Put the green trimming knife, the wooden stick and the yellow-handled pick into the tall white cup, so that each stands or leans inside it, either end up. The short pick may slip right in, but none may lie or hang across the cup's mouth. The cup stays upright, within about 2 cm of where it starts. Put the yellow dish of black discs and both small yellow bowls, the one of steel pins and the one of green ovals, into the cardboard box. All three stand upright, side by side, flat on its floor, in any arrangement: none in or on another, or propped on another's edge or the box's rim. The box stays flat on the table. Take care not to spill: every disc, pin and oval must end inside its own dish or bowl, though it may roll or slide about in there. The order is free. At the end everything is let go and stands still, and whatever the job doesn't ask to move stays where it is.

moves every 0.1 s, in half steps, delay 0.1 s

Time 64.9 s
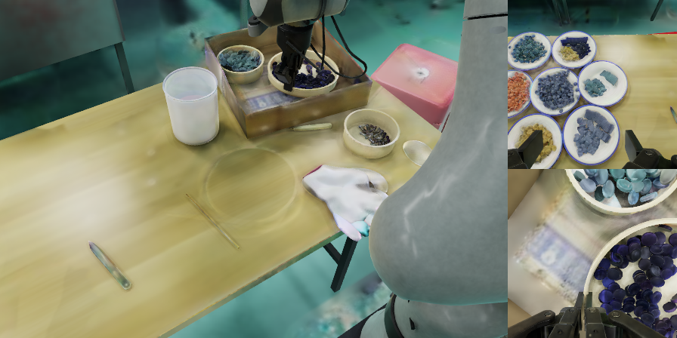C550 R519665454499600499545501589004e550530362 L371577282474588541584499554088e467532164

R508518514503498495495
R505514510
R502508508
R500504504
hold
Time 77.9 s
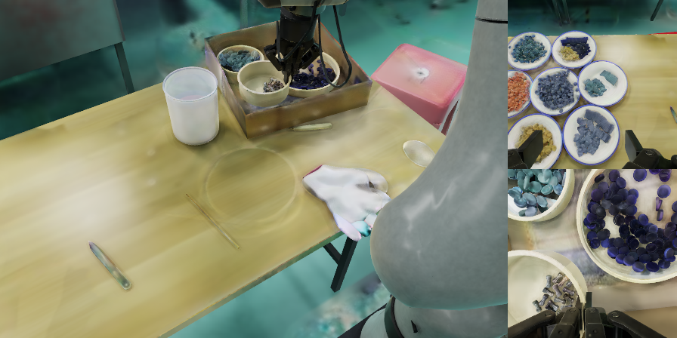C550 R518657448493600498597507523004e549522354 L371577282474588541584499554088e467532164

R502538492
R502532492
R502528492
R502524492
R502518492
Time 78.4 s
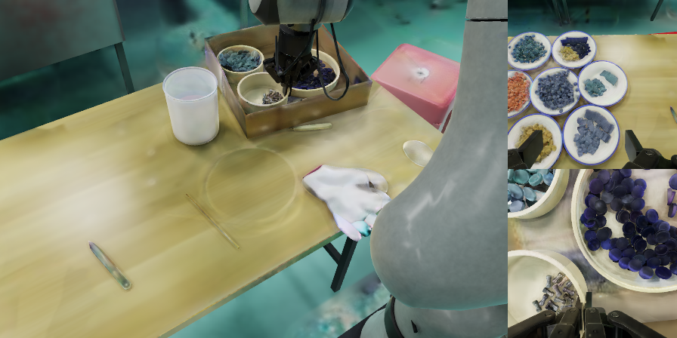C550 R517664447493600498597507523004e548526358 L371577282474588541584499554088e467532164

R504516493
R504516493
R503516495
R503516495
R503512495
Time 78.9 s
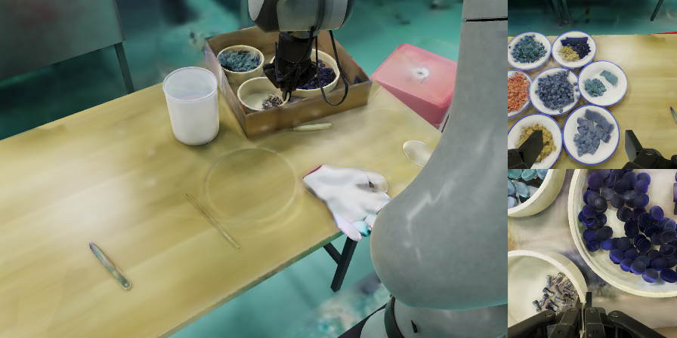C550 R517667447493600498597507523004e548527359 L371577282474588541584499554088e467532164

R503506495
R503504495
R503504495
R503504495
R503504495
R503504495
R503504495
R503504495
R503504495
R503504495501498498519
R503504495500498500519
R503504495500498500519
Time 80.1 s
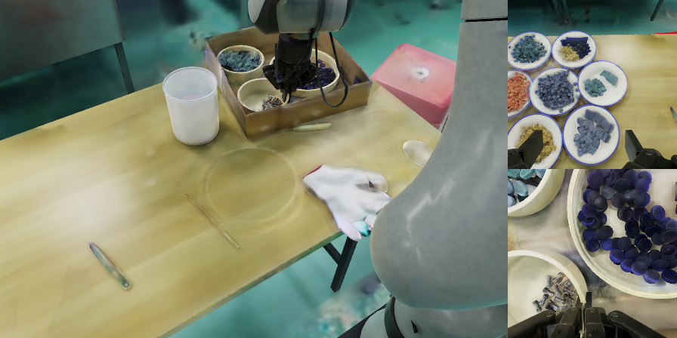C550 R517668447493600498597507523009e548527359 L371577282474588541584499554088e467532164

R505502496500498500509
R505498499
R504496500
R503494499
R500494500
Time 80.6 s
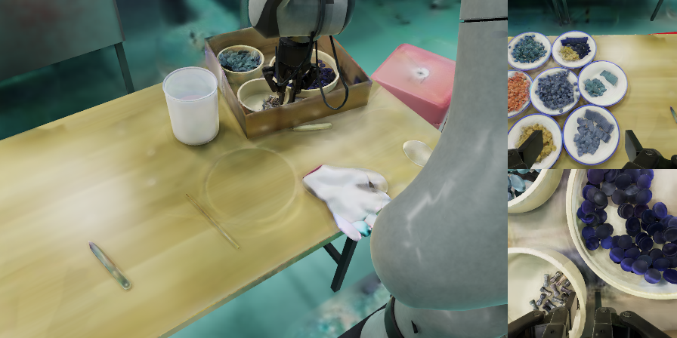C550 R518669447493600498597507524022e548527359 L371577282474588541584499554088e467532164

R498494499
R498494499
R498494499
R500468500
R500444500
R502400485503498499500
R505364468504494498500
R510360426507492497493
R514370384508490498493
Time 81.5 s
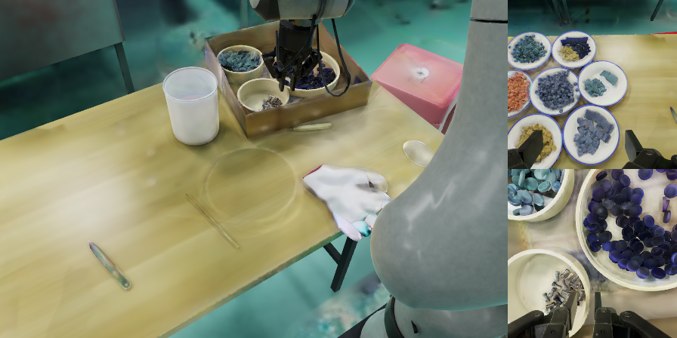C550 R517657448493600501596507525022e549522353 L371577282474588541584499554088e467532164

R517406363507490497489
R520436360507492497500
R518454370508492498500
R511472404508494498500
R505504419510494499494
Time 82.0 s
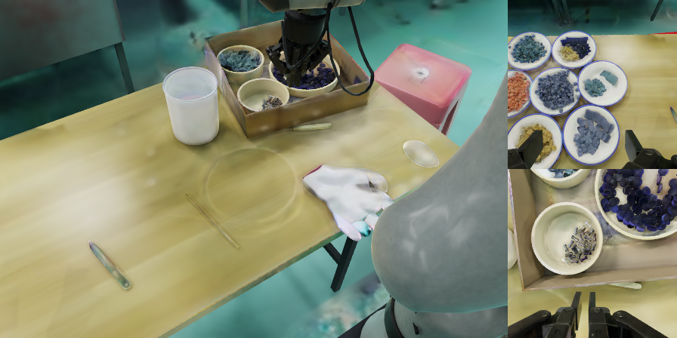C550 R519642428494600505595504531011e552509332 L371577282474588541584499554088e467532164

R500532427510492499494
R497556428512490500495
R496548444508492498500
R494554459507492500500
R491560473508492498500
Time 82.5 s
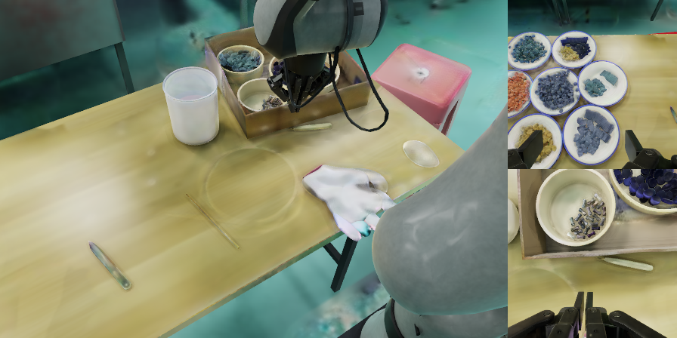C550 R519649416494599510594503535006e552506326 L371577282474588541584499554088e467532164

R488570481510492499500
R488576486507492500500
R488574493504492498494
R487566502502492497493
R486554508502494497494
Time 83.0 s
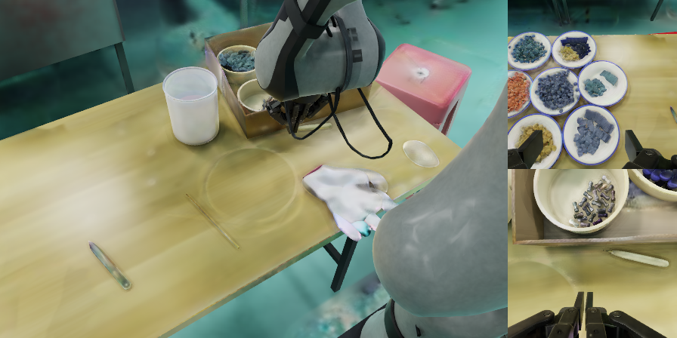C550 R519658411493599515593502537006e550508330 L371577282474588541584499554088e467532164

R487546511
R488538512
R489532514503500499500
R489530514
R489530514
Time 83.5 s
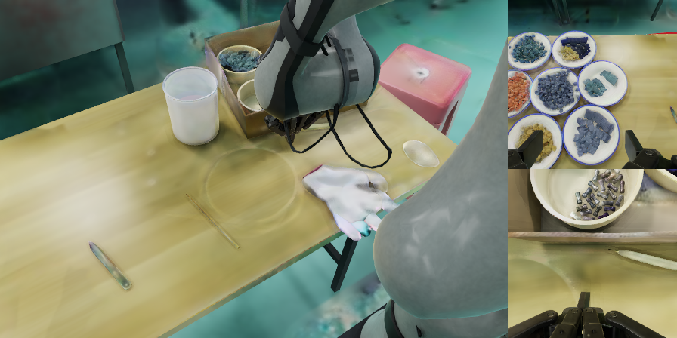C550 R518665411493599516591500540000e548511336 L371577282474588541584499554088e467532164

R488532512
R487528513
R487522513
R487516513
R489512514
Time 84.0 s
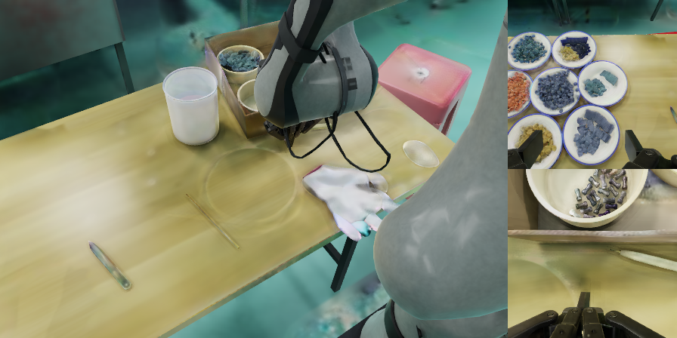C550 R518668411493598516591500541000e547512339 L371577282474588541584499554088e467532164

R490512513
R490512513
R491512511
R493510508
R495506504
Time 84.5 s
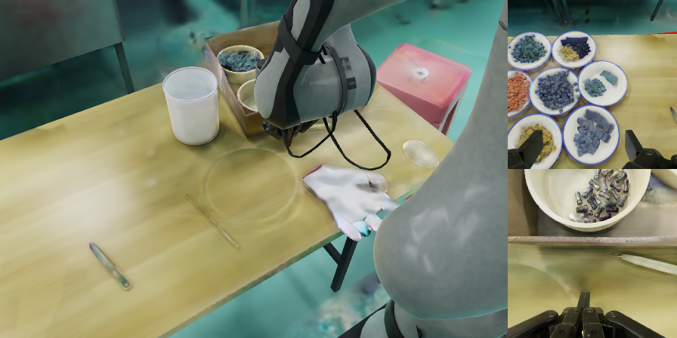C550 R517669412493598516592500540000e547513341 L371577282474588541584499554088e467532164

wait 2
R501496498
R501494498
R501496498
R501496498
R501496498
R502496497
R502496497
R502496497
R502496497
R502496497
R502496497
R502496497
R502496497
R502496497
R502496497
R497498512
R493502526
R490506540
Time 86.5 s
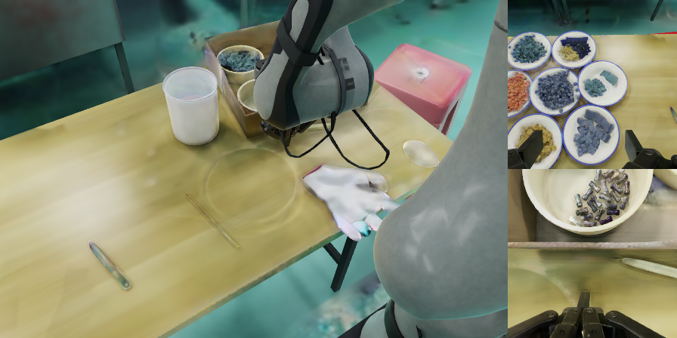C550 R516670413493598516592500540000e546514342 L371577282474588541584499554088e467532164

R489510549
R488516547
R488524542
R491532539
R490536536
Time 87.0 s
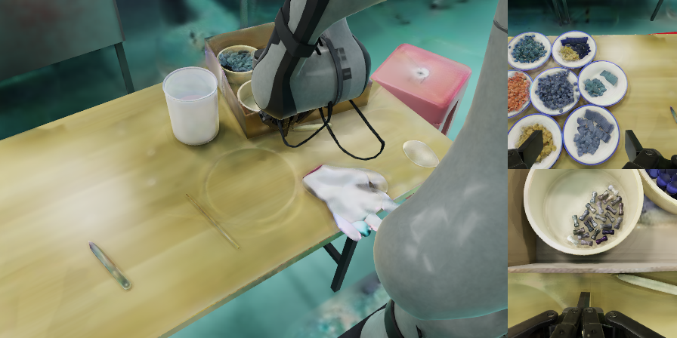C550 R515668418493598518592500539000e546514342 L371577282474588541584499554088e467532164

R491538534
R491536530
R494536525
R495536520
R496536519
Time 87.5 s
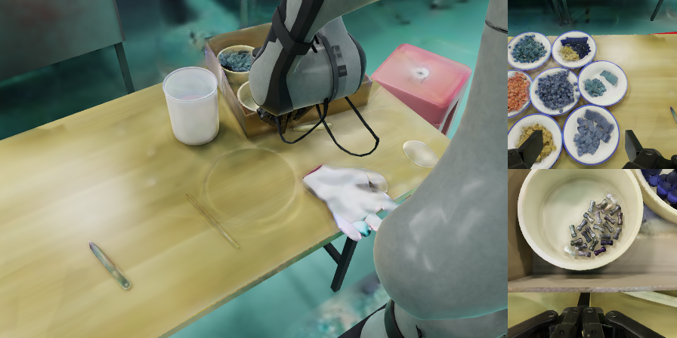C550 R514669422493598518592500539000e546516345 L371577282474588541584499554088e467532164

R497536517
R495534516
R495532516
R495528516
R496528514
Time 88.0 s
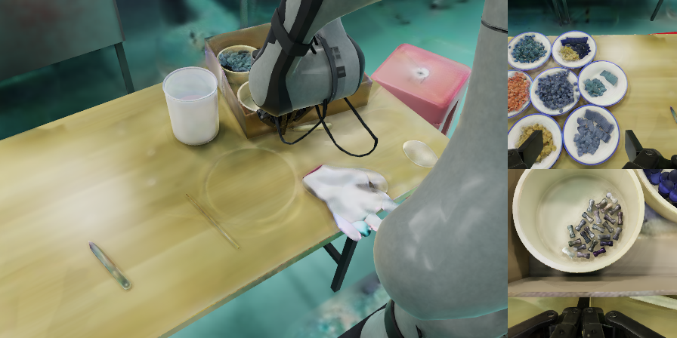C550 R514670422493598518592500539000e545517346 L371577282474588541584499554088e467532164

R496526514
R496526514
R497526512
R498520508
R500512504
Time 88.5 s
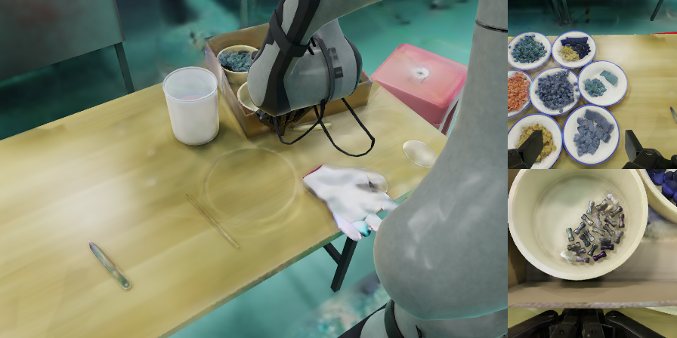C550 R514673424493598517592500539000e545519348 L371577282474588541584499554088e467532164

hold
R503496499
R500500500
hold
hold
hold
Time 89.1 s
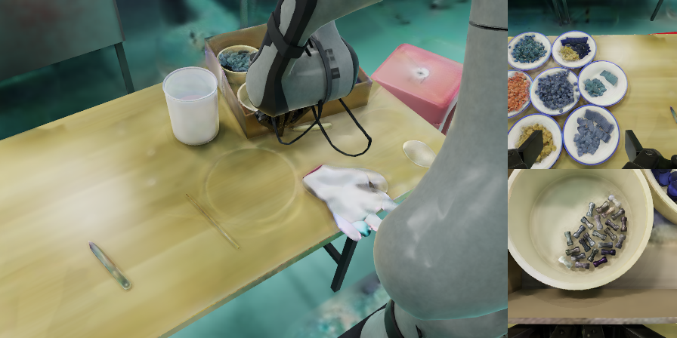C550 R513674425493598516592500539000e544520350 L371577282474588541584499554088e467532164

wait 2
R509498501
R517498503
R523498505
R526498507
R526498507
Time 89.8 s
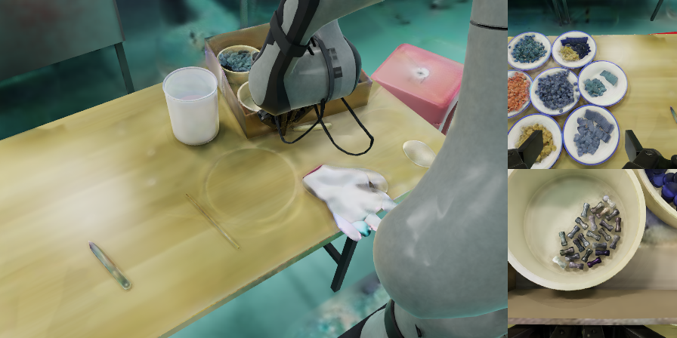C550 R515674426493598516592500540000e545520351 L371577282474588541584499554088e467532164

R525498506
R522498506
R520498505
R517498506
R517498506
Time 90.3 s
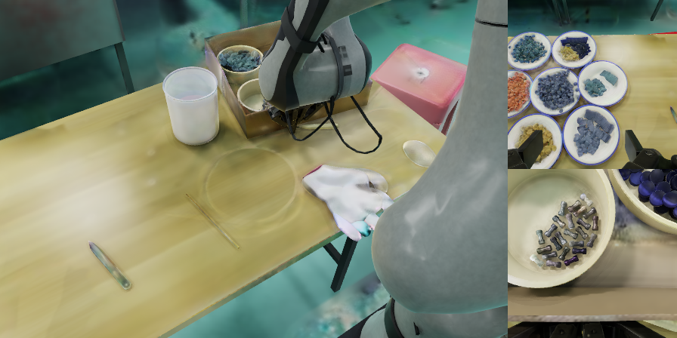C550 R521674428494598516592499540000e547520351 L371577282474588541584499554088e467532164

R516498508
R516498508
R516498508
R515498509
R515498509
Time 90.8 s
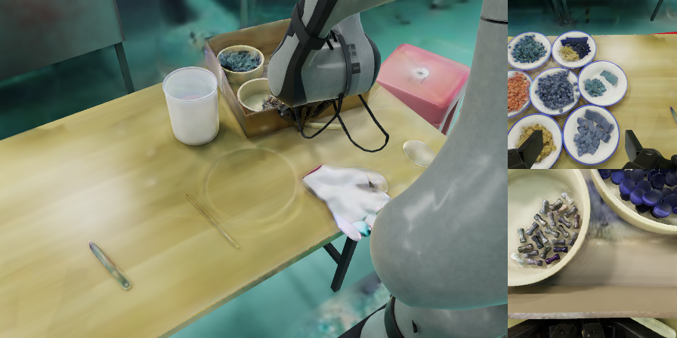C550 R525674429494598516592499540000e550520352 L371577282474588541584499554088e467532164

R515498509
R517498510
R516498512
R516498512
R514498511
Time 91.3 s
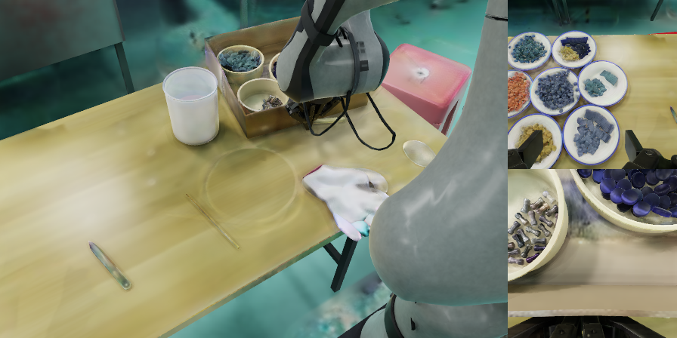C550 R530674431494598516592499540000e552521353 L371577282474588541584499554088e467532164

R514498511
R514498511
R514498511
R514498511
R511476497501500505500
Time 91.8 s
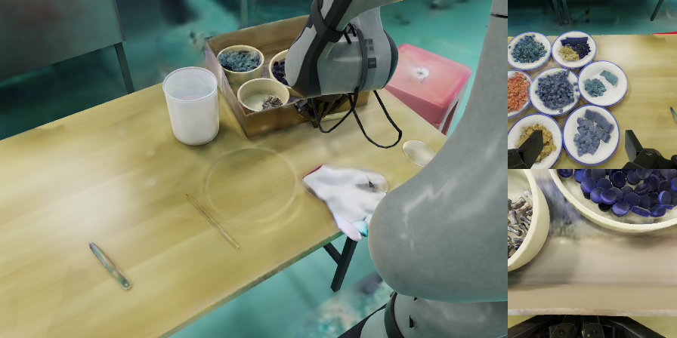C550 R535674433494599516592499540000e555521353 L371577282474588541584499554088e467532164

R508452484501498505500
R508428475510484511514
R512408465516474517500
R522400460519468519506
R528416461517476515495
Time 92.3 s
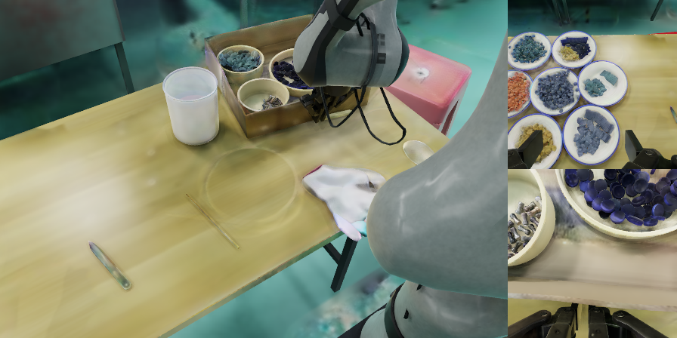C550 R536669433486597519587503549013e562519351 L371577282474588541584499554088e467532164

R536428461516476512493
R525448463512482507500
R524452468513478510500
R522462471510484506500
R533456473512478512500
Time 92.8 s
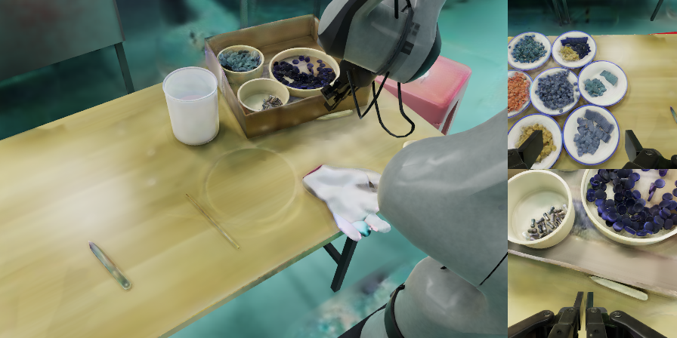C550 R541659431474594524578506562007e576514341 L371577282474588541584499554088e467532164

R546460474511472516507
R556460478512464523507
R564476483513462529510
R561488492512462535500
R529494502510474530500
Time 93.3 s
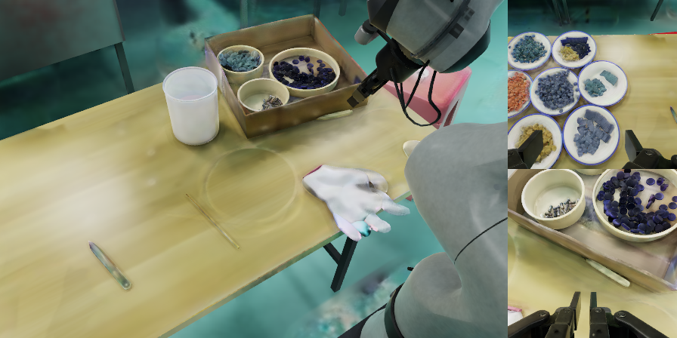C550 R554652427460589523561507579015e590514330 L371577282474588541584499554088e467532164

R514504508509474531500
R503512507507474527500
R506518501505472526500
R503514502505482519500
R499516502502486515506
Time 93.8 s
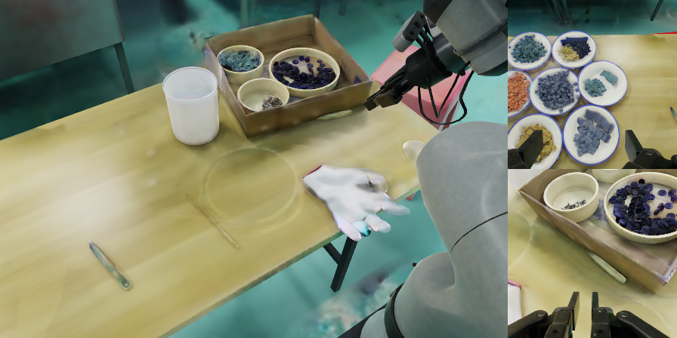C550 R561653427444581518545511589017e607523328 L371577282474588541584499554088e467532164

R491516499502488513506
R489516495500488512506
R489518495501490510500
R488520497501490510500
R487520499499490509500
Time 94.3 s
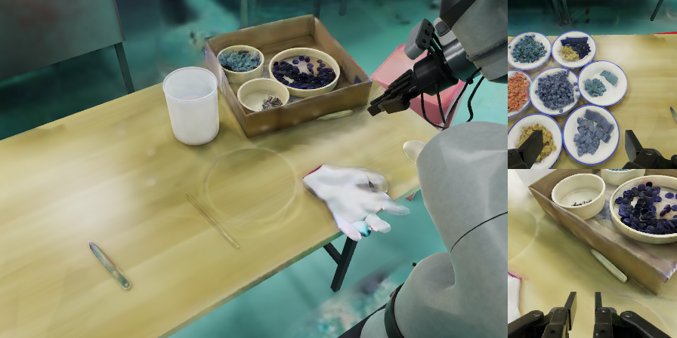C550 R563656427438577515538512592023e614529329 L371577282474588541584499554088e467532164

R487520499499490509500
R486514501500492507500
R485508502499494506500
R483504501
R484500500
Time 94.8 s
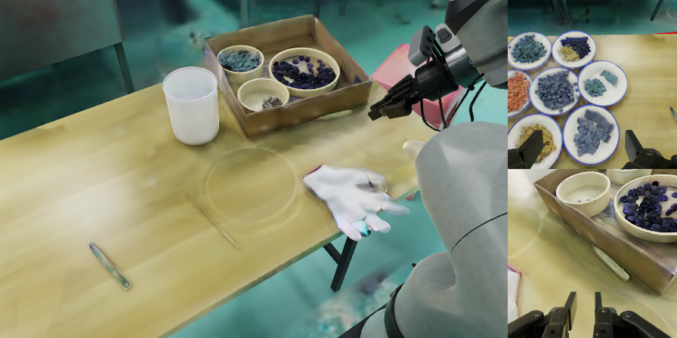C550 R564659427434574513534513593023e617533330 L371577282474588541584499554088e467532164

R484500500
R485500498
R485502498
R491502499
R496500500
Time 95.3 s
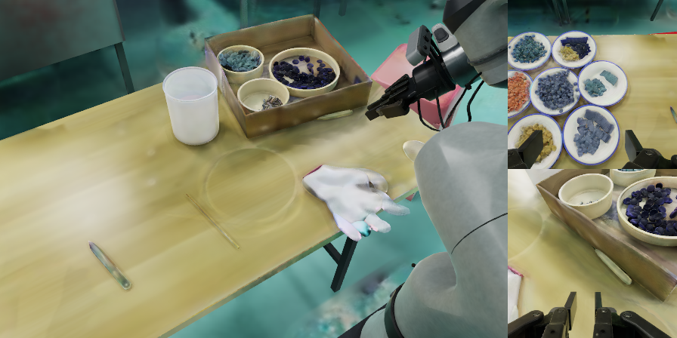C550 R562659427434574512532514594023e617533330 L371577282474588541584499554088e467532164

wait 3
R492488498500508496500
R485478493498514492500
R469464486497526482495
R454452472495536474495
R446458451490542466492
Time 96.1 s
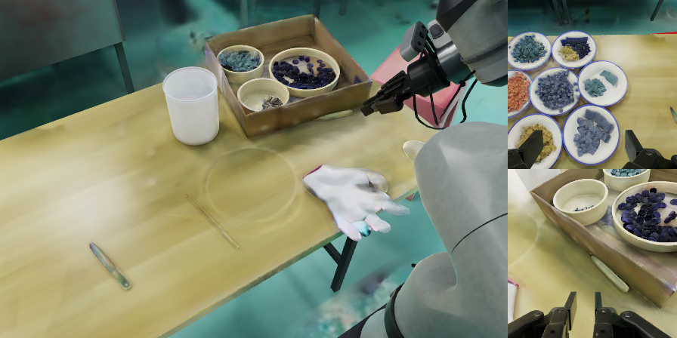C550 R558656429435574516538513592021e615531331 L371577282474588541584499554088e467532164

R450472432485544458500
R456498422481546454493
R462516421478546452500
R467532426478548452493
R470538437478548452500
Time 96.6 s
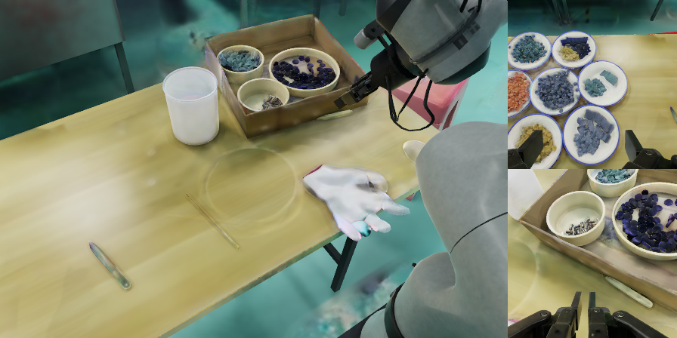C550 R543651424451583525561513578011e598518329 L371577282474588541584499554088e467532164

R475542452479548454494
R486540466480548455500
R497538486485548458494
R503530499488546462500e355486512
R505522508491540469500e384494507
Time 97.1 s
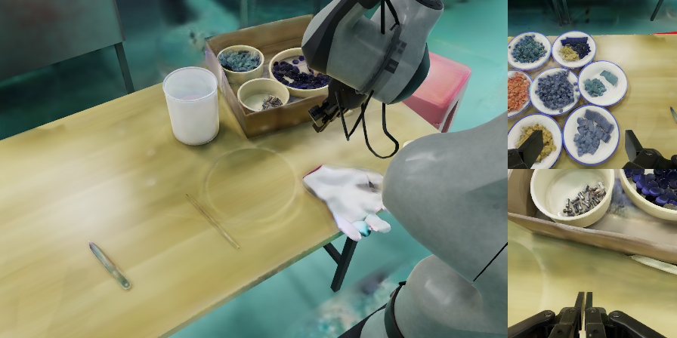C550 R533661416472594519578511561005e573511337 L371577282474588541584499554088e467532164

R503518514496534476500e410500509
R502512520497528482500e434504509
R501506522501520487500
R502504520500514493490
R506508518500512496498
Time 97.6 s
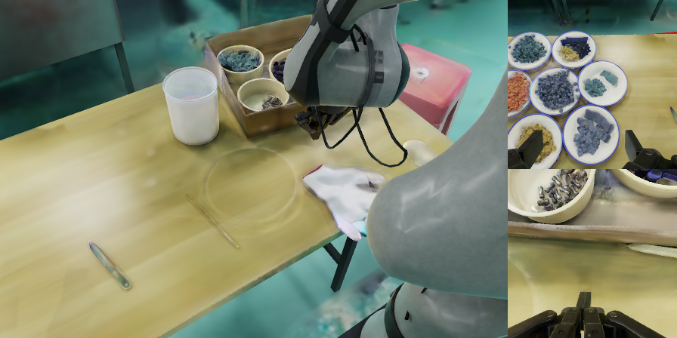C550 R532667416488598517588502547002e558512341 L371577282474588541584499554088e467532164

R507510516499512497498
R502512515499512497500
R499510513499510497500
R497504512501506498500
R498498511
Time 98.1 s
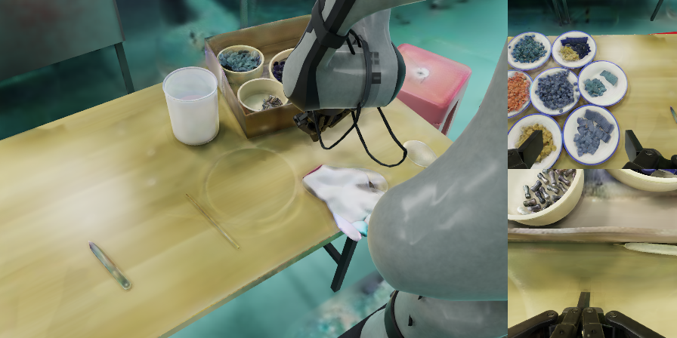C550 R532670417491598516591501542000e555514344 L371577282474588541584499554088e467532164

R501492510
R504490509
R504490509
R503490507
R501492503
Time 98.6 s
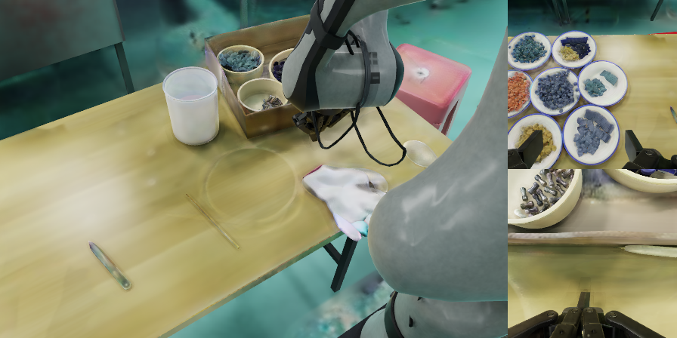C550 R532671418492598516591501541000e555515345 L371577282474588541584499554088e467532164

R499492502
R500494500
R500494500
R501494498
R501494498
R501494498
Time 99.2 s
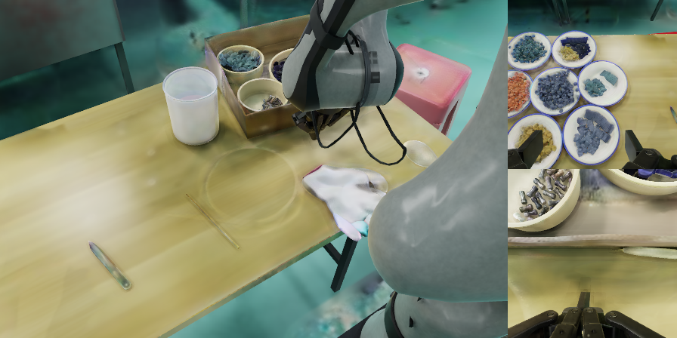C550 R532670419492598516592501540000e554515344 L371577282474588541584499554088e467532164

R502494497
R502496497
R502496497
R501498494
R501498494
R501500494
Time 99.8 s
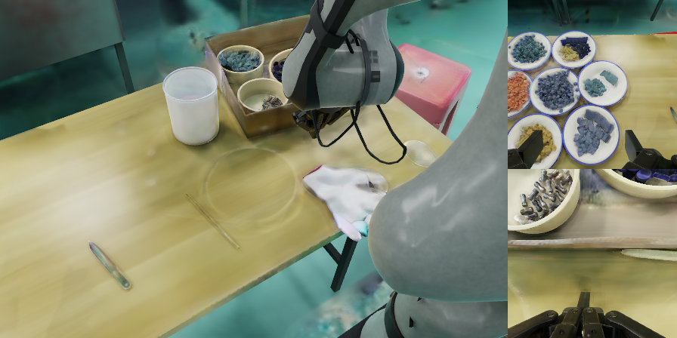C550 R532670419492598517592500540000e554514344 L371577282474588541584499554088e467532164

R500500496
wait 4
R497502512
R493506526
R490508540
R487512553
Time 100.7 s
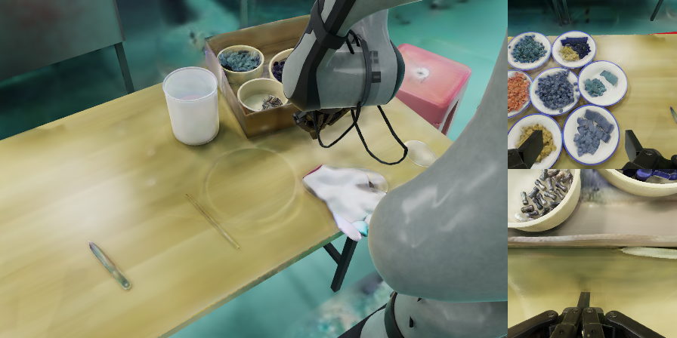C550 R532669419492598517591500540000e554514344 L371577282474588541584499554088e467532164

R486516546
R487524544
R488532542
R488534542
R489534538
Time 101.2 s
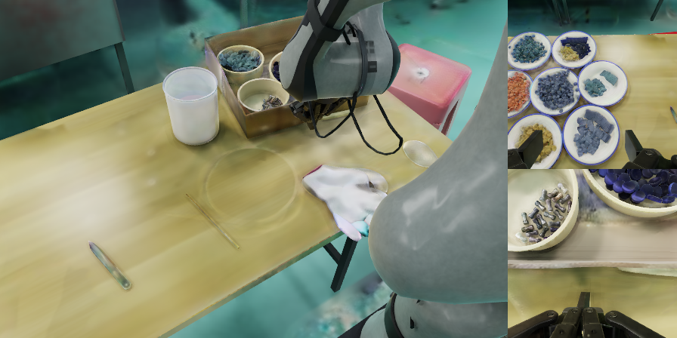C550 R531668425492598518591500540000e554515345 L371577282474588541584499554088e467532164

R490536536
R491536534
R492536533
R492536528
R494536525
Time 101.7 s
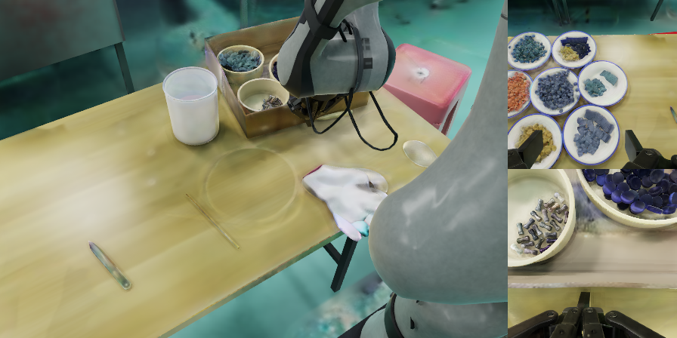C550 R530669428492598518591500540000e553517347 L371577282474588541584499554088e467532164

R495536520
R496536519
R494534517
R494532517
R494530517
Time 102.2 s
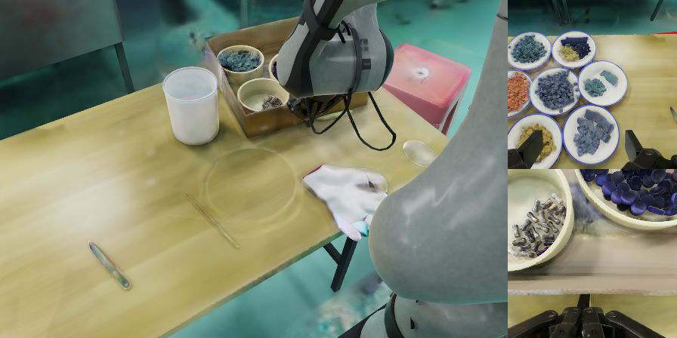C550 R530670429492598518591500540000e553518349 L371577282474588541584499554088e467532164

R494528517
R494528517
R496526514
R497522510
R500514504
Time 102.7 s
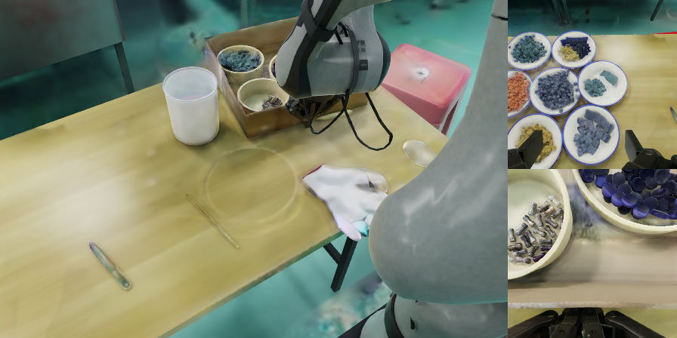C550 R529672431492598517591500540000e553519351 L371577282474588541584499554088e467532164

hold
R501496498
R500496496
R500496496
R508496498
R515498502
R522498506
R529498510
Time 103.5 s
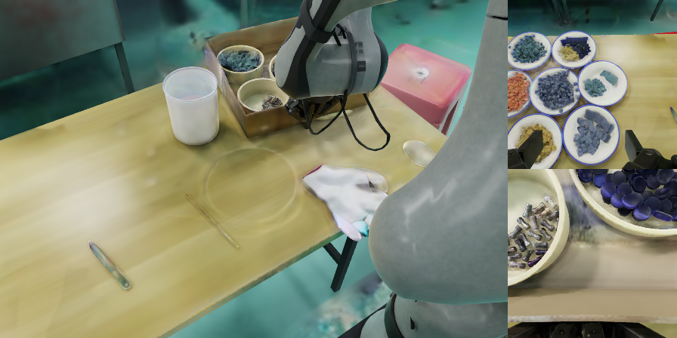C550 R529674432492598517592500540000e553521353 L371577282474588541584499554088e467532164

R531498514
R533498515
R530498516
R528498515
R527500514
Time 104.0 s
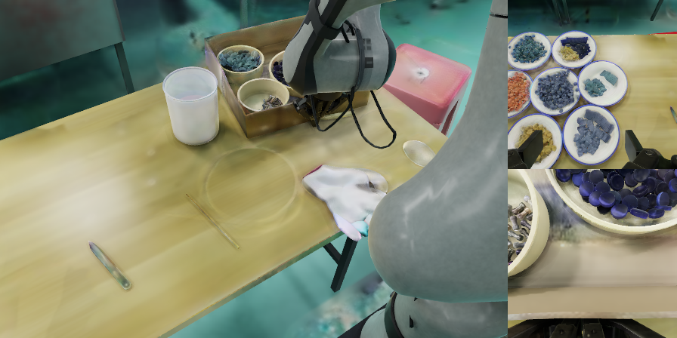C550 R534674434493598516593500538000e554521353 L371577282474588541584499554088e467532164

R526500516
R524500515
R523500516
R523500516
R523500516
